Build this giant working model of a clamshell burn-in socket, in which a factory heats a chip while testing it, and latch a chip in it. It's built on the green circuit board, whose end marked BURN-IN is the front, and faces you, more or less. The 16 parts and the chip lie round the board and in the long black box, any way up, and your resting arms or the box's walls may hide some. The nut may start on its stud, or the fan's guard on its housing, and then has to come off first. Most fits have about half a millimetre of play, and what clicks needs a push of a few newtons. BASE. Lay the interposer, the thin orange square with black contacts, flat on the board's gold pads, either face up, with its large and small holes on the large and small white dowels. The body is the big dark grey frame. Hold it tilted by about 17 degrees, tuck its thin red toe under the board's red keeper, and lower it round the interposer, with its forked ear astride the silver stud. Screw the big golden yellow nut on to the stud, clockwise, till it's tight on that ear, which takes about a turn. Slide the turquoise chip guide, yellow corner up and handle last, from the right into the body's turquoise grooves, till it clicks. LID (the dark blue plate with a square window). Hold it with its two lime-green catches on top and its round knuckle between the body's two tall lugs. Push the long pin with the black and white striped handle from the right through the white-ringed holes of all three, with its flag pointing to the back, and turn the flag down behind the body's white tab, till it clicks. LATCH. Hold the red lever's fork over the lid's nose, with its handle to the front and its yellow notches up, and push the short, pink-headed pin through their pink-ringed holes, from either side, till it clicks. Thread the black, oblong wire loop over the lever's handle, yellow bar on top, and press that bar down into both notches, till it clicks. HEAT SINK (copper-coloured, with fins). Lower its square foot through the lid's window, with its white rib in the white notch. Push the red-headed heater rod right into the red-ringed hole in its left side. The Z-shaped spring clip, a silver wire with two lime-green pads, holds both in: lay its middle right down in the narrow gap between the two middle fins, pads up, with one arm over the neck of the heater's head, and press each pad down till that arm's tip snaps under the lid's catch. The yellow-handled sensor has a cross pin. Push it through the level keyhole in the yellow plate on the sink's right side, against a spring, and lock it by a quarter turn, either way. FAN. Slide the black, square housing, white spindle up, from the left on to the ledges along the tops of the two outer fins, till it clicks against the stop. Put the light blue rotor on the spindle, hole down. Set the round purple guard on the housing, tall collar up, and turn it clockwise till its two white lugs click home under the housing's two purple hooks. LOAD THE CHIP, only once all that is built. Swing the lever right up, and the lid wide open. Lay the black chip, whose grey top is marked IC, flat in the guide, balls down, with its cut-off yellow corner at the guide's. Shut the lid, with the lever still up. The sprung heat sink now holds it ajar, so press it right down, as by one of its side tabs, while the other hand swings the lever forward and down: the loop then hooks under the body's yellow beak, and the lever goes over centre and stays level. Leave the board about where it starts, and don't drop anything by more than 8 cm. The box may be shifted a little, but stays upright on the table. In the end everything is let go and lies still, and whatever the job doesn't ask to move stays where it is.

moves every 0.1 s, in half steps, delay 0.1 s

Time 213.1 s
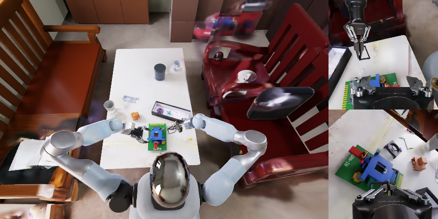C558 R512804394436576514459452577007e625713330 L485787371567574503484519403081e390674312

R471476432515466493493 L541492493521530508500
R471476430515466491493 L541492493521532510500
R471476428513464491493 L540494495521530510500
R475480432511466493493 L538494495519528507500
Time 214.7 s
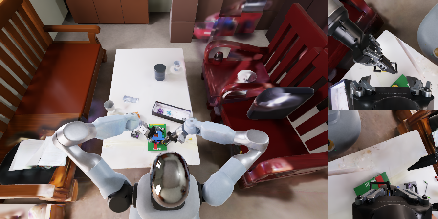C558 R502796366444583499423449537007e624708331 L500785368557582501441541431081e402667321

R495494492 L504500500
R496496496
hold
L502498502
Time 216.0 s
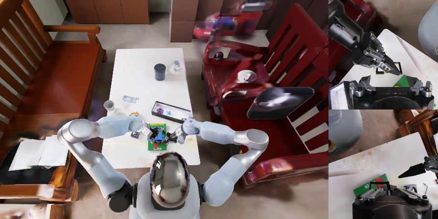C558 R501795364445583498422449535007e624708331 L504789368556583501439542432081e405668325

L510520497
L506514500
L504510502
L506510502
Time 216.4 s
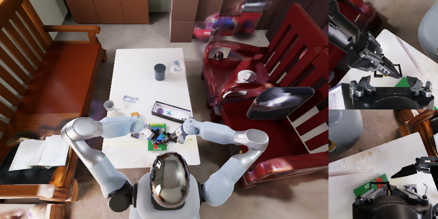C558 R501795364445583498422449535007e624708331 L506792367556583501439542432081e407669328

L506512502
L506514500e499514510
L506514502e497514510
L504508500
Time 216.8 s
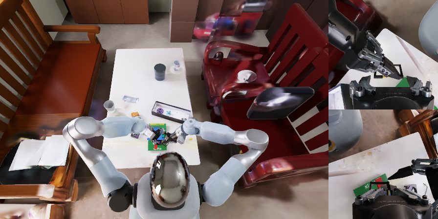C558 R501795364445583498422449535007e624708331 L508794367556583501439542433081e408670329

L500504502500498498460
L500502502500498498460
L498504498500500500460
L500502498500500500460
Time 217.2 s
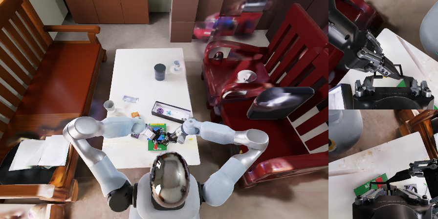C558 R502795364445584498421449535007e624708331 L508795368556583502440543433067e407672330

L500502498500500500460
L500502500498500500460
hold
hold
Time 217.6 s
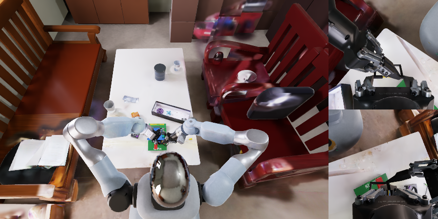C558 R502796364445584498421449535007e624708331 L508795367557582501440542432067e407672330

hold
hold
R500500500500500500515
R500500500500500500515
R502500500500500500512
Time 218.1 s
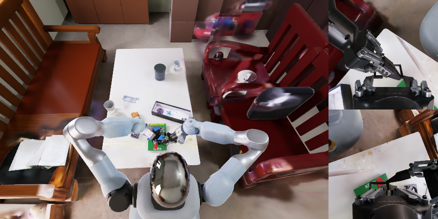C558 R501795364445583498422449535013e624708331 L508795367557582501440542432067e407672330

R504502502
R504502502
R504502502
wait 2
R510486501
R518472501 L500500500
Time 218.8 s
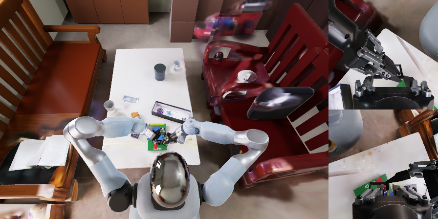C558 R502795364445584498421449535020e624708330 L508795367556583501440542432067e408672330

R530456500500500502500
R540448501500502504500
R542448505
R547476514499514510500 L490516499503510510490
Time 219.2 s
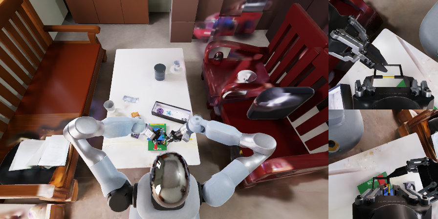C558 R509787365444583498422449536020e630706323 L508795367556583501440542432067e408672331

R556500524501526516500e550538420 L480530496509522519490
R539514511497518510500e532532446 L486520499505516512490
R531514508497516512500 L484522499505514512490
R543514521499524516500 L476532498509522519490
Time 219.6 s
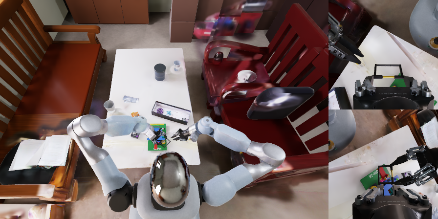C558 R518786369438578506432442546020e637710310 L505799367549587498429539442067e413670333

R562526525497530516500 L475538492508526523490
R558526522497530518500 L474536494508526523490
R558528522497530518500 L476536494508526523490
R560528525497530518500 L476538496508526523490
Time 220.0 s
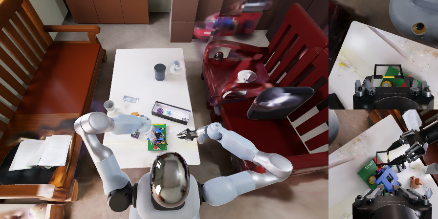C558 R529789375431570520451435558020e643714297 L500806366534594497414530459067e421669336

R562528525497530518500 L474538496508526523490e530512522
R564528525497530518500 L472538496508526523490e522518522
R537520513497518510500 L480536495508526521490
R512512501 L483534493508526523490
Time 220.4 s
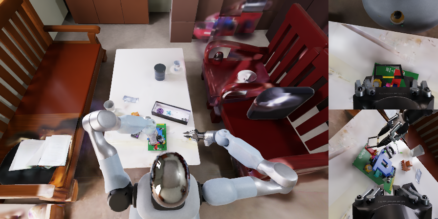C558 R542794380428561533473431567020e645716286 L493815365515599499403515481067e429670341

L479536492508526523490
L478536494506524521490e508536525
L483528493503514512490e478542520
L501524492502504502490
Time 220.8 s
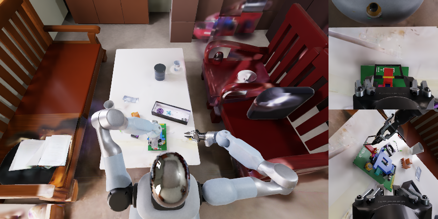C558 R542794380428561534473431567020e645716285 L489821365502600503400502496067e434673344

L500522496
L498522494500504502490e481536513
L496520496e473540512
L502516496
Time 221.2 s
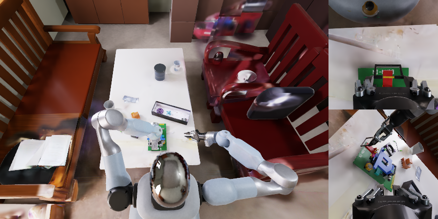C558 R542794380428561534473431567020e645716285 L488825365500600504400500499067e432678347

L502512498500500500490
L500512502
L500514500500502502490e481532509
L498512500e477534506
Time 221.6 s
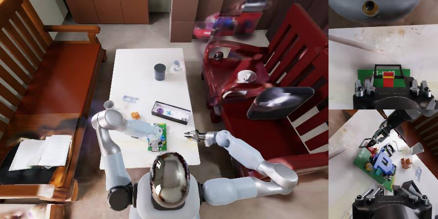C558 R542794380428561534473431567020e645716285 L488827364499600504400499500067e430682348

L504508496
hold
hold
hold
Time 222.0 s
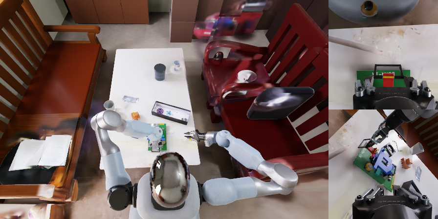C558 R542794380428561534473431567020e645716285 L488828364499600503400499500067e428686349

L500500506
L499498512
L499498512
L501498512502500500490e484516501
L501498512e480518500
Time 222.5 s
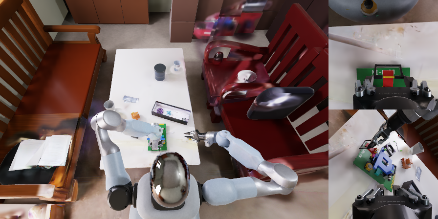C558 R542794380428561534473431567020e645716285 L488828366499600504400499500067e428686349

L503500508
L501498510
L499498512
L499498512
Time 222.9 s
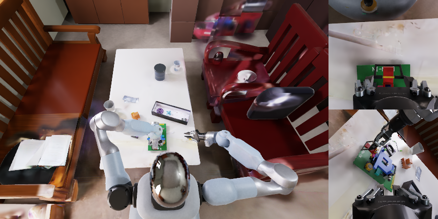C558 R542794380428561534473431567020e645716285 L488828368499600504400499500067e426688349

L501498512e486512499
L501496512e486514499
L501498510
L501498510
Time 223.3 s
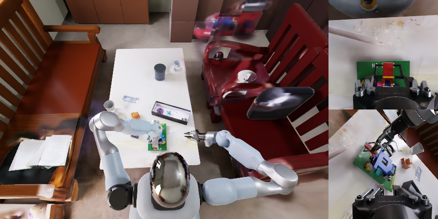C558 R542794380428561534473431567020e645716285 L488827371499600504400499500067e424690349

L501498512
L501498512
L501500510
L501500510e492512501
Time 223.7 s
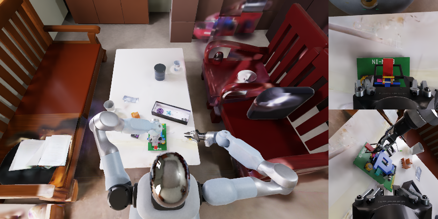C558 R542794380428561534473431567020e645716285 L488827373499600505400499500067e424690349

L501500510e490512501
L501502510
L501504510
L499504508
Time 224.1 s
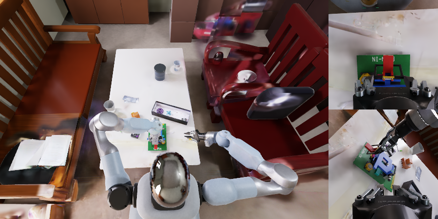C558 R542794380428561534473431567020e645716285 L488827375499600504400499500067e424692349

L502502504
hold
hold
hold
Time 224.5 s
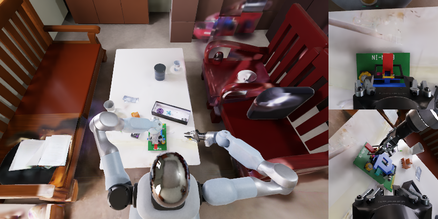C558 R542794380428561534473431567020e645716285 L488827376499600504400499500067e424692349

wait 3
L500506498
L500510500
L500512500
L498512500
L498512498
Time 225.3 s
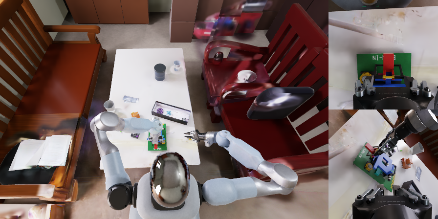C558 R542794380428561534473431567020e645716285 L489828376499600505400499500067e424693350

L496512498e492516501
L496508500e490514499
L498504500
L498504498
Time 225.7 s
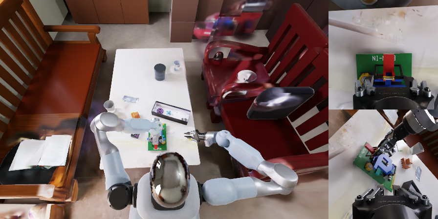C558 R542794380428561534473431567020e645716285 L489830376499600505400499500067e423695350

L500500500
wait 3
L500500500500500500514
L500500500500500500510
L500500500500500500509
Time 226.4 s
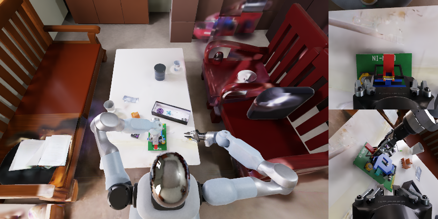C558 R542794380428561534473431567020e645716285 L489830376499600504400499500074e423695350

hold
hold
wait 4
L500490500
L500478498
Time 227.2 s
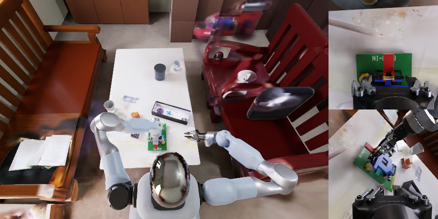C558 R542794380428561534473431567020e645716285 L489830376499600504400499500076e423695350

L500448498
L500424498
L502446502
L500480502
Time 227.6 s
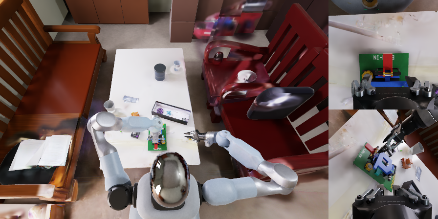C558 R542794380428561534473431567020e645716285 L489820376499600504400499500076e422690348

L496500496
hold
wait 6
L482502525504496500500
L466506550506490500500
